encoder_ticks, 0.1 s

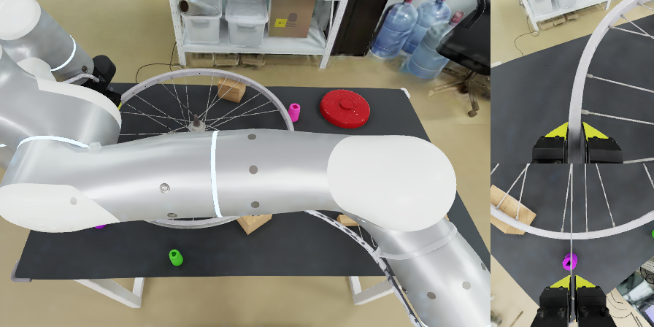R joints 37 -93 34 64 -62 9 133, 437 355 162, 4 7 -100, -67 -74 -8, 4. L joints 3 -45 15 73 31 50 22, 797 388 84, 32 -13 -94, -39 -92 0, 14. Camera 150 15 722, 56 -4 -83, -1 -100 4
2471,986,2435,2771,1338,2150,3560,4,2085,1540,2221,2878,2400,2612,2301,14

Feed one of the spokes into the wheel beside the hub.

2504,943,2433,2709,1342,2145,3553,0,2085,1540,2221,2878,2400,2612,2301,0
